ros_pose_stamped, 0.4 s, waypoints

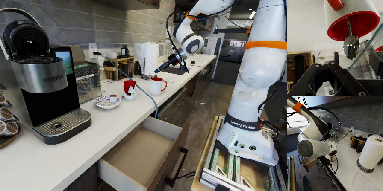R 522 -196 357, 65 40 -64, -35 91 21, 57. Camera 72 659 590, 49 -77 -40, -83 -56 6
pose: {position: {x: 0.5224, y: -0.1963, z: 0.3570}, orientation: {x: -0.121, y: 0.899, z: 0.168, w: 0.387}}
gripper: {position: 0.0571}

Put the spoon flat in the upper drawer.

pose: {position: {x: 0.5589, y: -0.1698, z: 0.3228}, orientation: {x: -0.125, y: 0.898, z: 0.171, w: 0.386}}
gripper: {position: 0.0576}
